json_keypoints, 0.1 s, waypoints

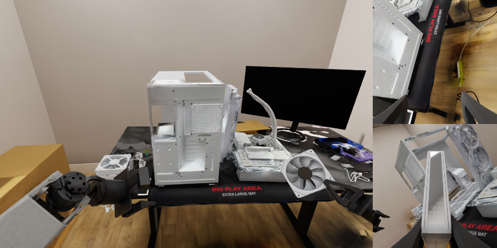R 608 -384 182, 66 68 31, 71 -42 -57, 25. L 560 164 192, 53 -66 -53, -82 -24 -52, 60. Base. Camera 146 59 572, 93 0 -38, -1 -100 0
{"right": {"points": [528.7, -465.4, 144.8, 592.1, -374.0, 195.3, 624.1, -393.2, 169.4]}, "left": {"points": [496.1, 243.7, 255.3, 527.5, 154.4, 171.5, 592.6, 173.9, 213.0]}, "base": [0.0, 0.0, 0.000]}

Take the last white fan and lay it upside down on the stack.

{"right": {"points": [526.0, -452.3, 148.3, 592.3, -360.3, 189.0, 607.2, -368.6, 178.5]}, "left": {"points": [501.6, 228.7, 256.7, 524.9, 135.3, 174.5, 593.5, 153.9, 212.2]}, "base": [-0.8, 0.0, 0.000]}
